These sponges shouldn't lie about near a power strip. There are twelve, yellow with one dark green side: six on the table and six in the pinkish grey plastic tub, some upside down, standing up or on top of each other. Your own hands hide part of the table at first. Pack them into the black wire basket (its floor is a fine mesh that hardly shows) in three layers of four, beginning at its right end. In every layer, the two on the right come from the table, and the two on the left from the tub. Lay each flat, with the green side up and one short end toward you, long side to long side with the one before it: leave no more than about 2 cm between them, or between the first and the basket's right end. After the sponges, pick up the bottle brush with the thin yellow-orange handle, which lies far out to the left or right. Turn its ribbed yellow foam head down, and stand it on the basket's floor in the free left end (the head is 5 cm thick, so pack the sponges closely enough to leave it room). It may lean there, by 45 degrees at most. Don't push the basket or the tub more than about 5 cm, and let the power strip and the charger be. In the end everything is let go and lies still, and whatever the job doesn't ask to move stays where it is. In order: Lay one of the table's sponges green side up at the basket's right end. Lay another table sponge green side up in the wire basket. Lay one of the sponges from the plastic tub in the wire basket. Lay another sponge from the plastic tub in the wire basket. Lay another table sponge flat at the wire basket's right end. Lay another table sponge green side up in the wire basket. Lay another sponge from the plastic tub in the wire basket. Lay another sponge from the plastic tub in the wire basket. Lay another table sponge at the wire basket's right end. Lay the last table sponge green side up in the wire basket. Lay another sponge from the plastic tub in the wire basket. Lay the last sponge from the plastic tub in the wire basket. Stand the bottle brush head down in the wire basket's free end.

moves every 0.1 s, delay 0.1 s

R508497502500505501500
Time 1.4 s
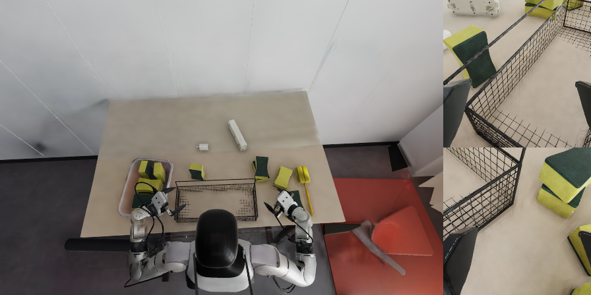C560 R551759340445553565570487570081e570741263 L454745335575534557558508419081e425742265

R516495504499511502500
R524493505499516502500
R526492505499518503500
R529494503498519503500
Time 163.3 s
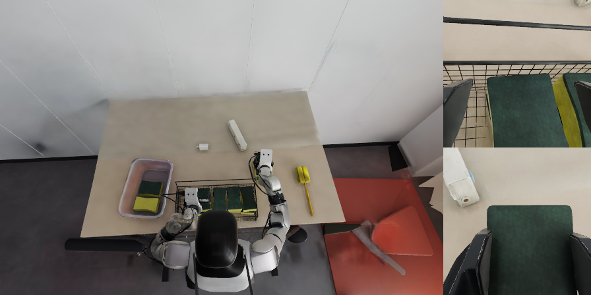C560 R544756387504557582600501494050e555737308 L473755344516551585599486490079e436751285

R492464493509495503490 L488482499507510502500
R490464491510495503490 L487482499507511503500
R490465490510495503490 L485484499506510506500
R487468486510494503490 L485484502505510507490
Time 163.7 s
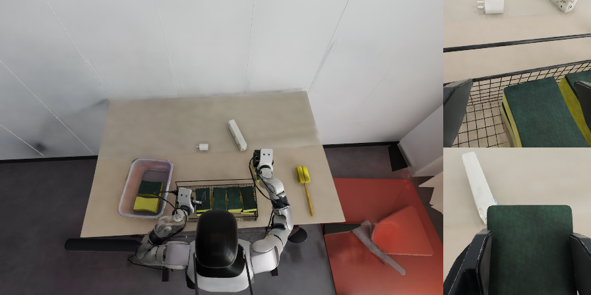C560 R540743384497547588600504501050e557737306 L468750343526545585596491475079e427744280

R484470481509494503490 L484484505503510508490
R483473480509494502490 L482487507502509508495
R481481476507494502490 L482491510500508509500
R479491471505494502490 L481493512498508510500e489476504
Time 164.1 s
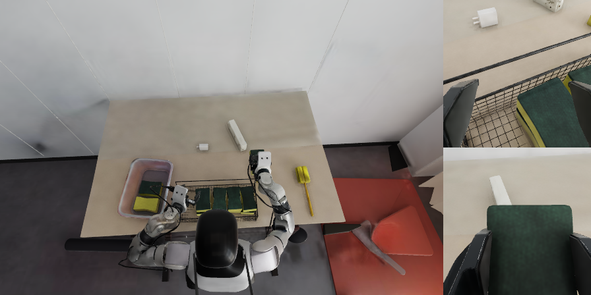C560 R534733377488535593599506511050e558739303 L465744344537545581591502458070e421736279

R479495470504494502490 L479495514498507510500e490476506
R480500469502495501490 L479498513497506510500
R480506468500496501490 L479499514496506510500
R481509470499497501490e490517489 L479500513496505510500
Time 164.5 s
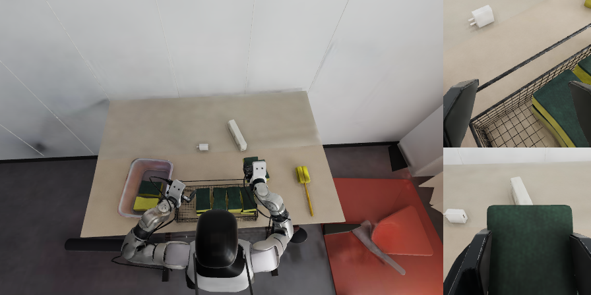C560 R527732368482532593598507517050e557743300 L461744346541552575585510447070e418729281

R483511469498498500490e490516488 L477504511494504511500
R485514468496499500490 L475505510494505512500
R489514473496499499490 L477503509495504510500
R491518473493499499490 L474505509495505511500
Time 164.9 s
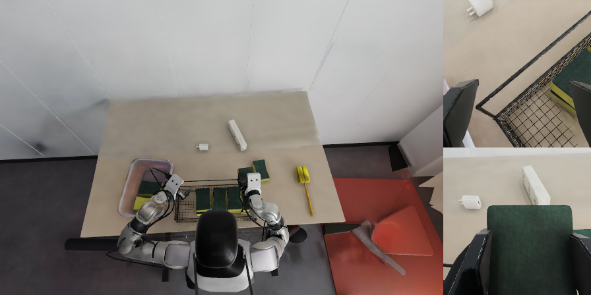C560 R521735357480533592598509518050e554749296 L456745349540563566577516438070e417722284

R496523472490501498490 L470506508494508512500
R497518479492500499490 L462509507493510515500
R497510489495500500490 L458511504493511515500
R499505497 L456511501494512515500
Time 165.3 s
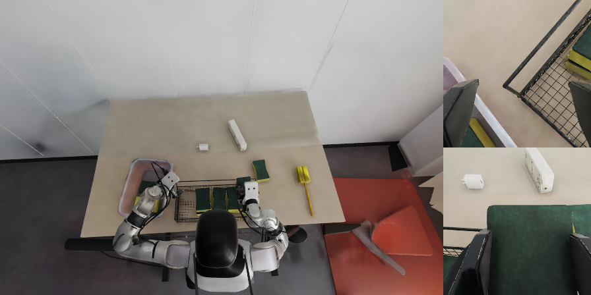C560 R520740349482539590598508516050e554751292 L446750349538576552563519425070e416714284

R499505498e508496498 L454510498495513516500
R499504499e510495498 L454508496495514516500
R499504499 L453507493495514516500
R499503500 L466503496498508511500
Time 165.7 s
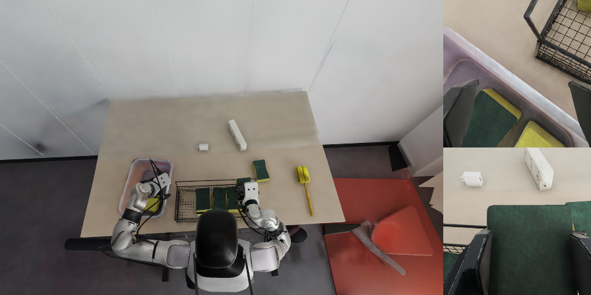C560 R519741349482541590598508516050e555750292 L434755347535585539547521414070e416712284

R501503500 L466502494498508511500
R501503500 L462503491496510512500
R501502500 L467501493498506510500
Re508495499 L468501492498507510500
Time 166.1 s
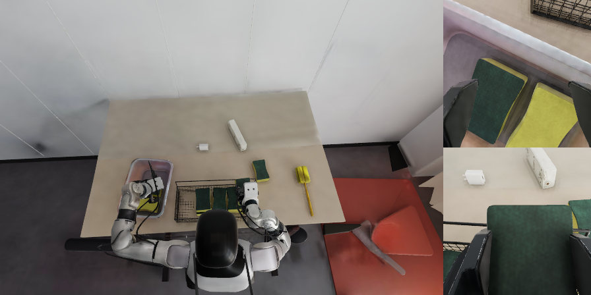C560 R519741348481541589598509517050e556750292 L424758343528591530532520407070e417711284

Re508495499 L467502489497508511500
L470500492498506509500
L474500492498506508500
L476499493498505507500
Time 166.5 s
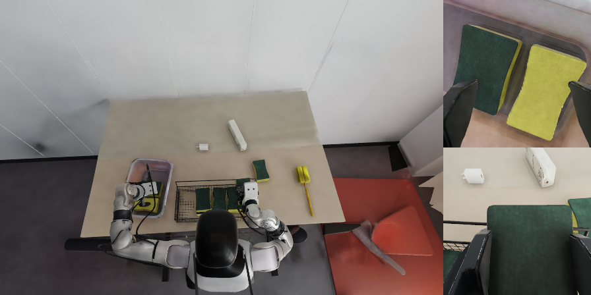C560 R519742348481542589598509516050e557749292 L415760339522595522518518403070e417712284

L476498493498505507500
L481498494499503505500
L484498495499502505500
Re507495499 L485498496500501504500
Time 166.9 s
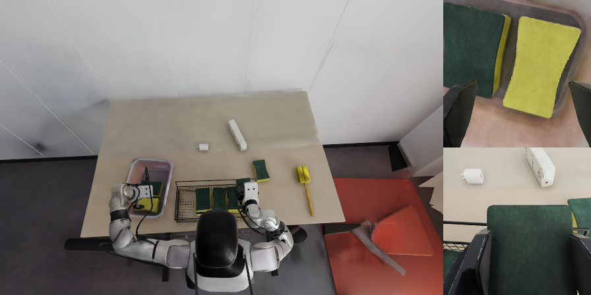C560 R519742348482542589598509516050e558748292 L409761336516597516509515402070e417713285

Re507495499 L485497496500500504500
L487497497500501503500
L488497497500501503500
L487497497500500503500
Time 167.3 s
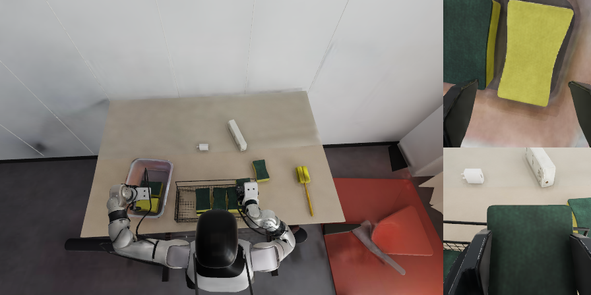C560 R519742348481542589598509516050e559748292 L406761334514598514505513401070e417713285

L488497497500500503500
L491496499
L494496500e500494500
L495496501
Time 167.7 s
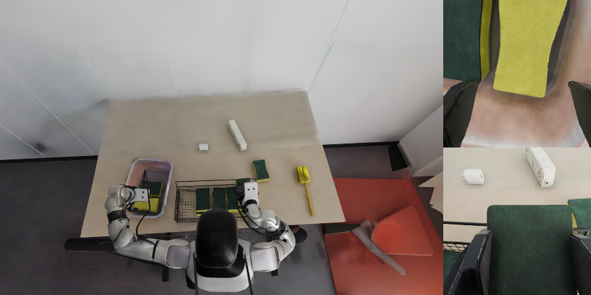C560 R519741348481542589598509516050e559747292 L405762333511599512502512401070e417713285

L495496502502497500500
L495496502502497500500
L495495502502497500500
L497495503502498500500
